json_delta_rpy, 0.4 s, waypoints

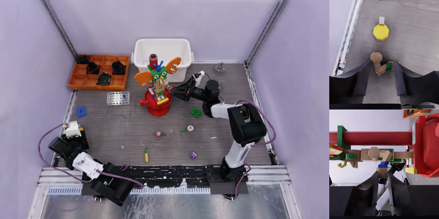R 366 -42 213, 42 91 1, 1 1 -100, 18. L 170 446 43, 77 27 -57, 26 -96 -11, 48. Camera -171 7 968, 49 -1 -87, -1 -100 0

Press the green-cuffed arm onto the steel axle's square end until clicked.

{"right": {"position": {"x": -0.1, "y": 0.2, "z": 0.1}, "grip": 0.00}, "left": {"position": {"x": -35.1, "y": -13.7, "z": 19.1}, "rotation": {"roll": -1.0, "pitch": 1.9, "yaw": -0.2}, "grip": 0.55}}
